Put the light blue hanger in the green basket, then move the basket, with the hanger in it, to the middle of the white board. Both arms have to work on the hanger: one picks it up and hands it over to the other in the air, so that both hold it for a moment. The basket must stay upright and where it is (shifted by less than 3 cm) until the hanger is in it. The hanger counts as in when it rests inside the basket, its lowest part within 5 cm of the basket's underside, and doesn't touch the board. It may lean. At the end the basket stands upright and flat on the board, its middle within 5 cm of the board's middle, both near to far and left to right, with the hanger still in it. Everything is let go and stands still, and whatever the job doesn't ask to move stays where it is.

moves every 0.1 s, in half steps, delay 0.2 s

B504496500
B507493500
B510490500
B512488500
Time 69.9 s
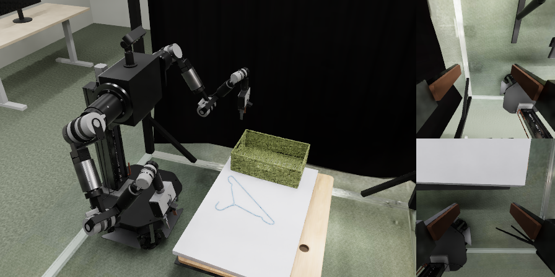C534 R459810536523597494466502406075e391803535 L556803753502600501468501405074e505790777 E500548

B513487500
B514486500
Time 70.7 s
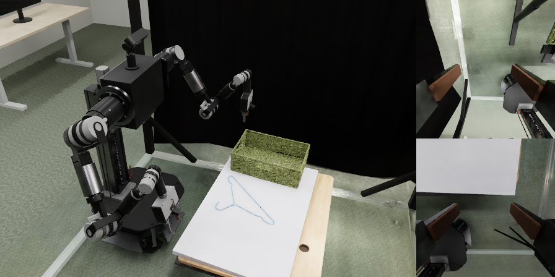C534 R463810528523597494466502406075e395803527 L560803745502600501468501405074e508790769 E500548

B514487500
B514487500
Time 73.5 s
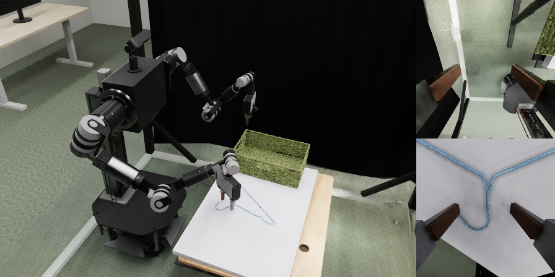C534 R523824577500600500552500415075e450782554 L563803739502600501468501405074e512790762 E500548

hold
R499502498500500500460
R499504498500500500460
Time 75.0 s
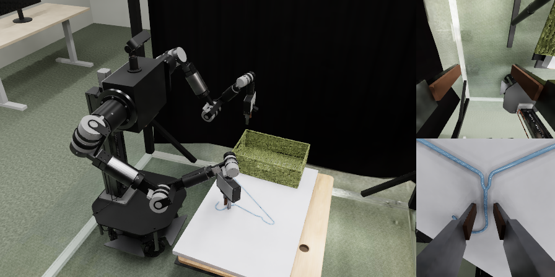C534 R523826576500600500552500415025e449783555 L563803739502600501468501405074e512790762 E500548

R499504498 Le496502489
R500506500 Le496502487
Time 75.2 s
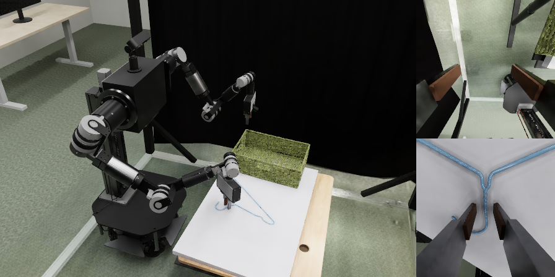C534 R523827575499600500552500415025e449783555 L563803739502600501468501405074e512790762 E500548

R498506501
R498504501
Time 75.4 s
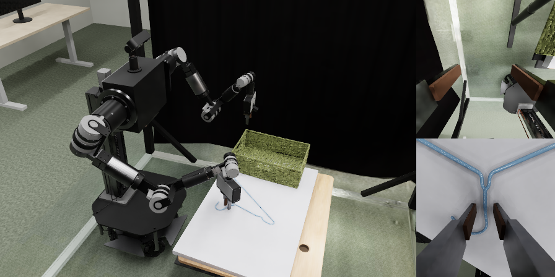C534 R523827575500600500552500414025e449784555 L563803739502600501468501405074e511790761 E500548

R500504500
R500506500
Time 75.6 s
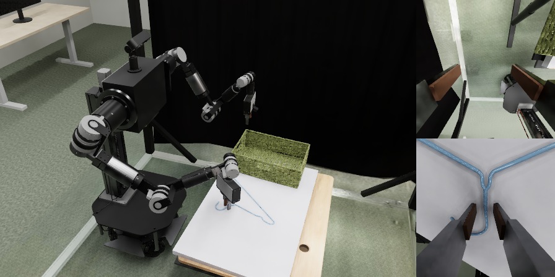C534 R523828575499600500552500415025e449784555 L563803739502600501468501405074e511790761 E500548

R500500500
hold
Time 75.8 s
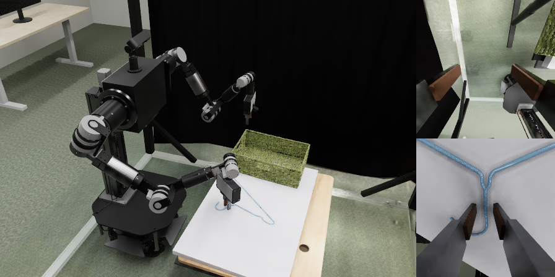C534 R523828575500600500552500414024e448784555 L563803739502600501468501405074e511790761 E500548

R500498500
R498496501
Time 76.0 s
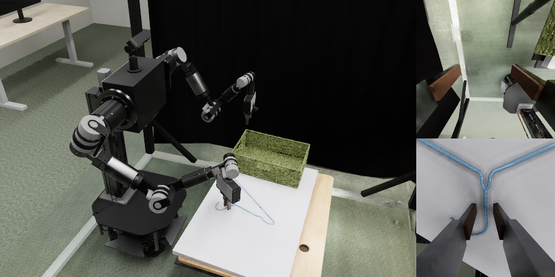C534 R523828575500600500552500414024e448784555 L563803739502600501468501405074e511790761 E500548

hold
R500500500500500500476
R500500500500500500476
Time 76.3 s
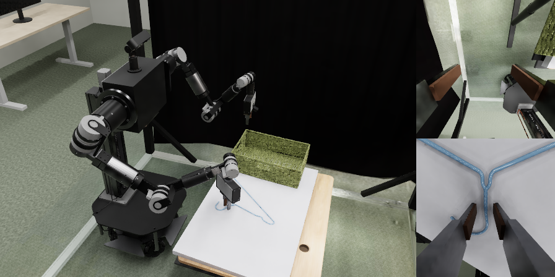C534 R523827575500600500552500415024e448784555 L563803739502600501468501405074e511790761 E500548

hold
hold
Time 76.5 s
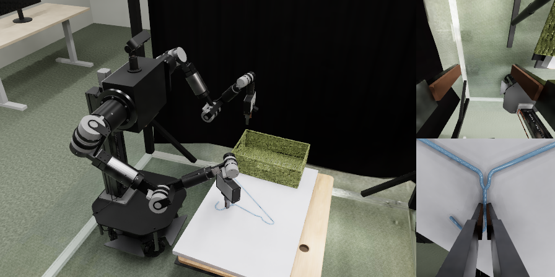C534 R523827575499600500552500415005e448784555 L563803739502600501468501405074e511790761 E500548

hold
R501472502504500499497 L497478486495506497500
R501444504506498498497 L497454472488510496500
R504418513509498495497 L492438446483516493500
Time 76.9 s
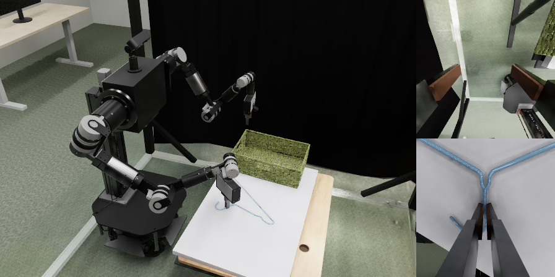C534 R523825576500600501552501415005e449783554 L563801737502600499466500406074e512790759 E500548

R505400521511498494497 L489430424478520491500
R508398535511496496497 L488432415478520491500
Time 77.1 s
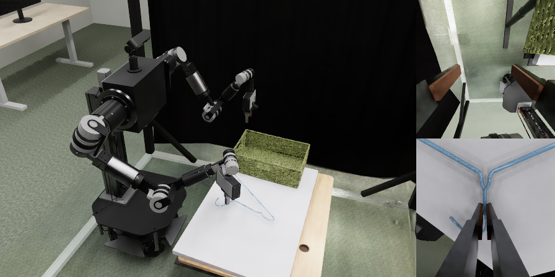C534 R523816577501600505553503415005e451781554 L562794732504600493461495408074e514787755 E500548

R510400547513496496497 L488434413478520491500
R509406558513498494497 L487436412478522491500
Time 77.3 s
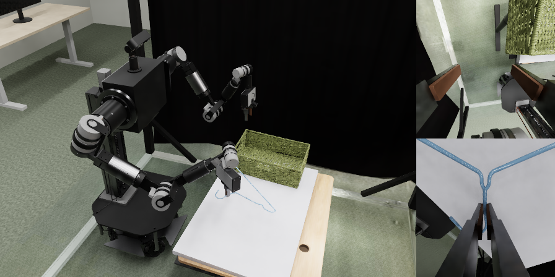C534 R524805581502600509554506416005e455777555 L560786723507598484454489412074e515785749 E500548

R510412566513496494497 L485438412478520491500
R510420575513496496497 L485438412478520493500
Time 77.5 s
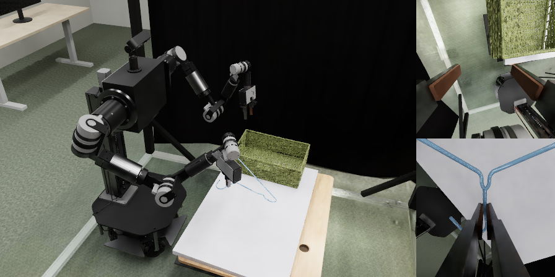C534 R524794587504599514555509417005e458772558 L559779713509596474446483418074e515782742 E500548

R510426581513498496497 L484438410480520492500
R509444569509498495497 L488452426483516493500e508480480
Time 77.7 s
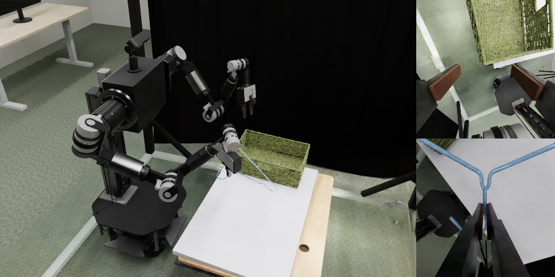C534 R526785595506598519556513418005e461768563 L557773703509593466439478424074e516778736 E500548

R506460555507498496497 L490464444485512494500e513486500
R503480528 L496482476495506497500
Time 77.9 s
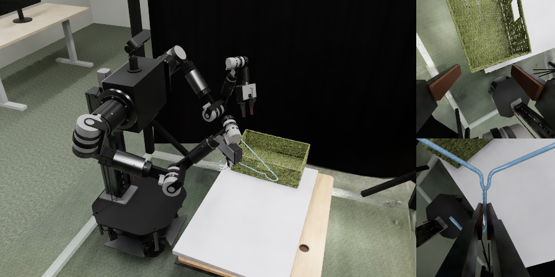C534 R526779603507597523557515419005e463764567 L556767694509590458433475430074e517776733 E500548

R500496506 L501496496
hold
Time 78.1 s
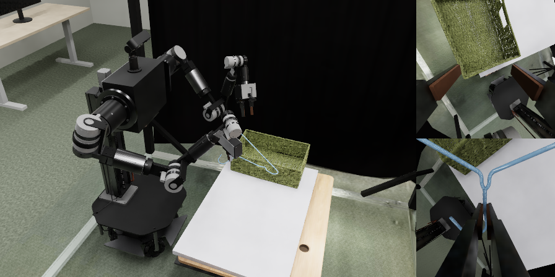C534 R527776607508597525558516420005e464763569 L555765691509589456431474432074e517775733 E500548

hold
hold
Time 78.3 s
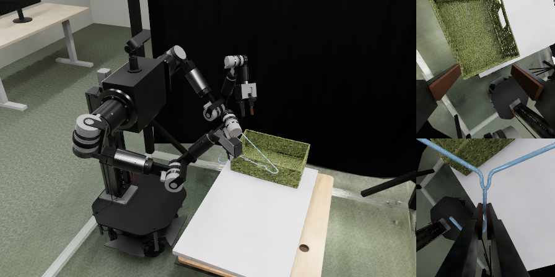C534 R527776607508597525558516420005e464763569 L555764691509589456431474432074e518775732 E500548

L498500469497502499500e494500487
L495498392491506499500e483494457
L485494317489512498500e472486429
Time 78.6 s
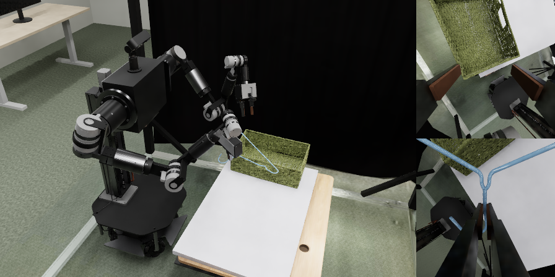C534 R527776607508597525558516420005e464763570 L555764688510589455431473433074e517774730 E500548

L469492289488516496500e464478417
L459490309489514493500e464478424
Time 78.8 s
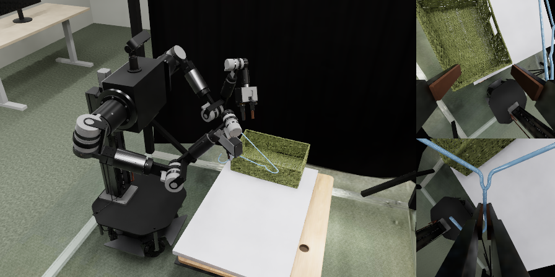C534 R527776607508597525558516420005e464763570 L554764668508587451428471437074e514773724 E500548

L467492376494510494500e475484451
L484498453e490494482
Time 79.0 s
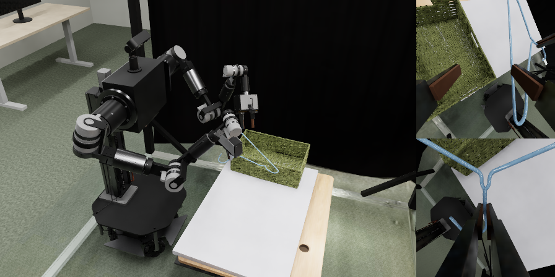C534 R527776607508597525558516420005e464763569 L550762646508584446424471443074e511771716 E500548

L496500495
hold
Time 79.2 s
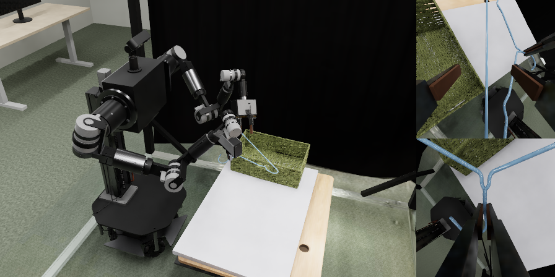C534 R526776606508597525557516420005e463763569 L548762639507583445422471445074e509770713 E500548

hold
hold
